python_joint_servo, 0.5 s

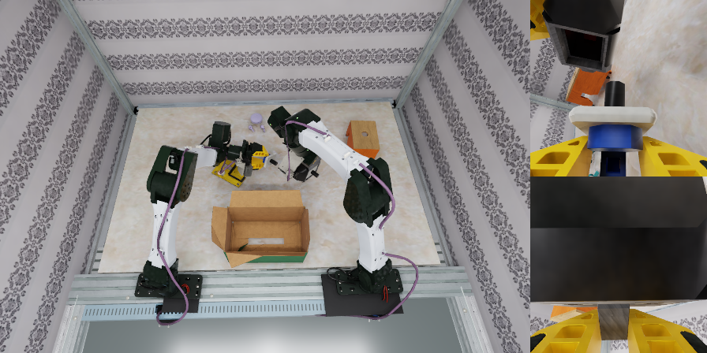R joints 33 118 109 -78 27 -102, 380 -142 156, 30 -35 -89, 71 71 -4, 15. L joints -15 132 82 9 74 104, 418 5 82, -10 -97 -20, -43 22 -87, 29. Camera -151 2 956, 49 0 -87, -2 -100 -1
right.servo_j([0.580, 2.052, 1.900, -1.357, 0.476, -1.785])
right.gripper.move(0.015)
left.servo_j([-0.269, 2.308, 1.430, 0.150, 1.289, 1.820])
left.gripper.move(0.029)

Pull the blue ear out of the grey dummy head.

right.servo_j([0.575, 2.051, 1.892, -1.362, 0.470, -1.781])
right.gripper.move(0.000)
left.servo_j([0.099, 1.882, 0.988, -0.307, 1.205, 1.792])
left.gripper.move(0.001)
